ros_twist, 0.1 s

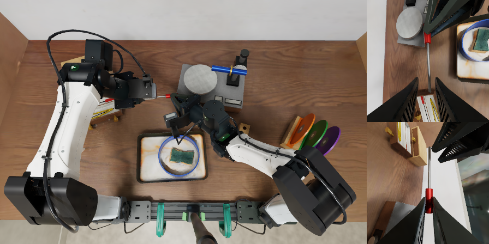R 366 69 184, 67 72 -19, 26 2 97, 14. L 362 175 208, 28 -41 -87, -96 -5 -28, 31. Camera 64 35 786, 34 0 -94, 0 -100 0

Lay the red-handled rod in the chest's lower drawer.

right_twist: {linear: {x: 0.000, y: 0.000, z: 0.000}, angular: {x: 0.00, y: 0.00, z: 0.00}}
right_gripper: {position: 0.000}
left_twist: {linear: {x: 0.020, y: -0.017, z: -0.031}, angular: {x: -0.02, y: -0.03, z: 0.01}}
left_gripper: {position: 0.028}
